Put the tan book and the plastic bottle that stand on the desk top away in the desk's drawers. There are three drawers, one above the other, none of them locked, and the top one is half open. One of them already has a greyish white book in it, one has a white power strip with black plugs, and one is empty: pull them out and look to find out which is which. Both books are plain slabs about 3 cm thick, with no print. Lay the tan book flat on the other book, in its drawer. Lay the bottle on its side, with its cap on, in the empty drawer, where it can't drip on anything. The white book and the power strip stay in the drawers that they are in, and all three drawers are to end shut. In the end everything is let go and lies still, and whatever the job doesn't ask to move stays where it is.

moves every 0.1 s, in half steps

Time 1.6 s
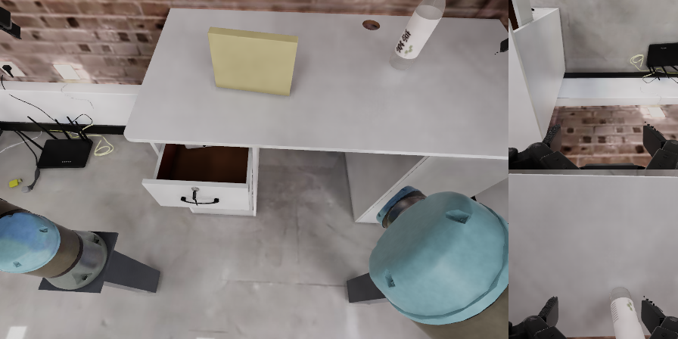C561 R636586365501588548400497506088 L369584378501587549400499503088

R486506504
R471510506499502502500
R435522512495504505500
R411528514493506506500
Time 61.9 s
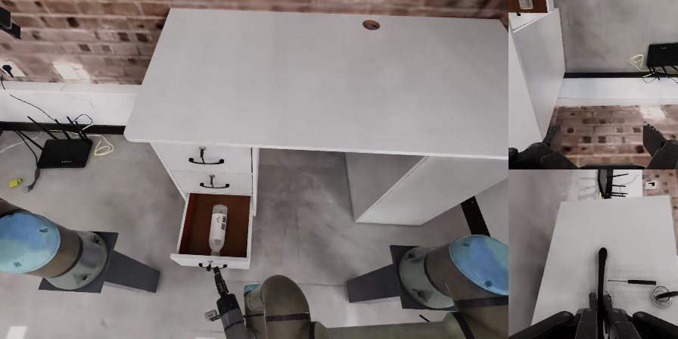C561 R462781291462523590491403521009 L369584378501587549400499503088

hold
hold
R502500516500502500490
R502500531
R506500567
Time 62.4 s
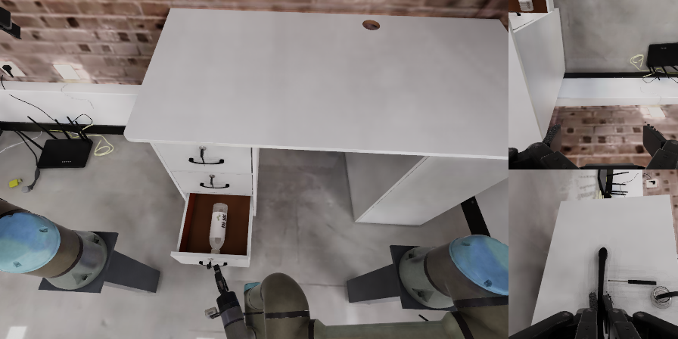C561 R462781293463523590491403521009 L369584378501587549400499503088

R506500592
R509500622
R509500632
R509500639
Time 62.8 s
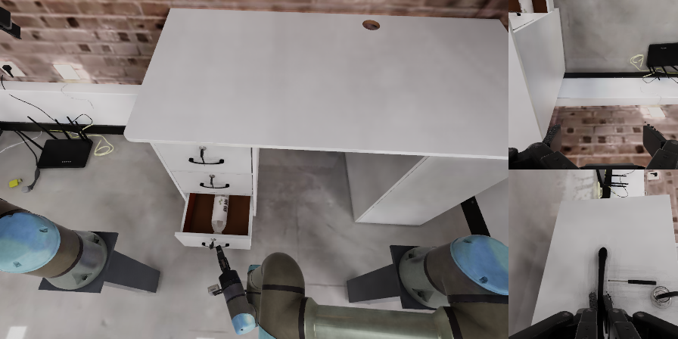C561 R464781315463523590491403521008 L369584378501587549400499503088

R509500639
R509500639
R509500639
R509500630
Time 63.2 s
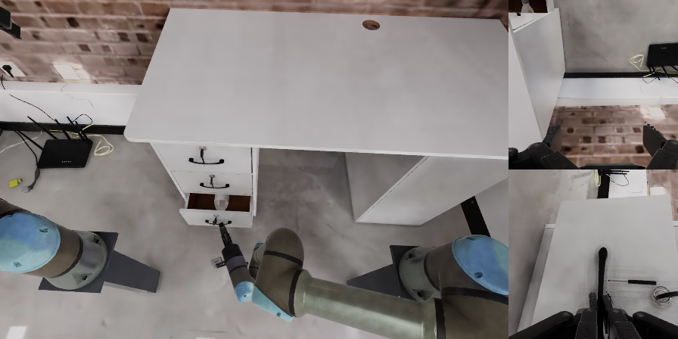C561 R465781340463523590491403521008 L369584378501587549400499503088

R507500625
R506500596
R504500574
R503500541
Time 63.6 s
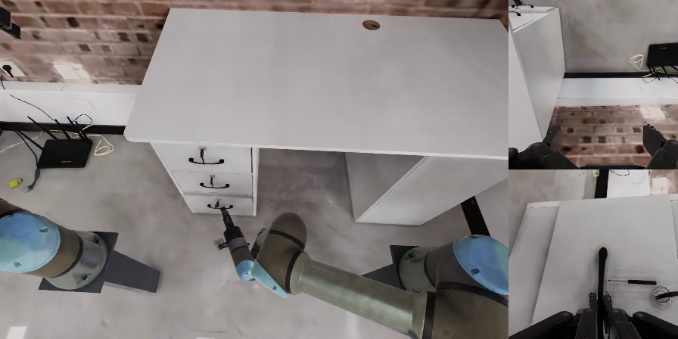C561 R466781357463523590491403521008 L369584378501587549400499503088

R502500531
R502500514500500500528
R500500508500500500528
R501500502500500500528
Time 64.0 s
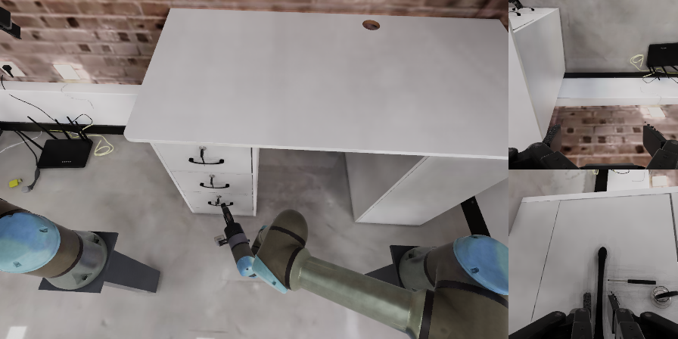C561 R466781359463523590491403521026 L369584378501587549400499503088

R499500502500500500516
hold
hold
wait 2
R506498486
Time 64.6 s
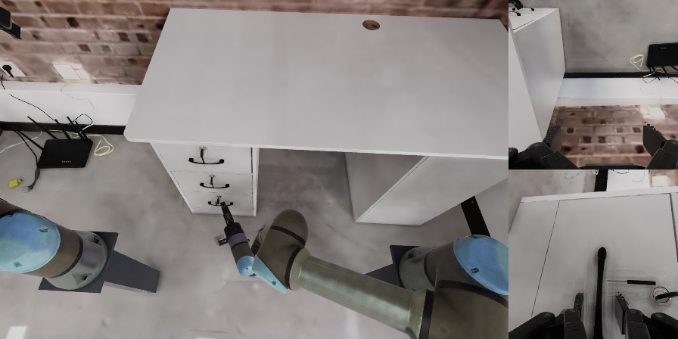C561 R466781360463523590491403521036 L369584378501587549400499503088

R513494472
R525482439
R532472419
R537454407501500502536
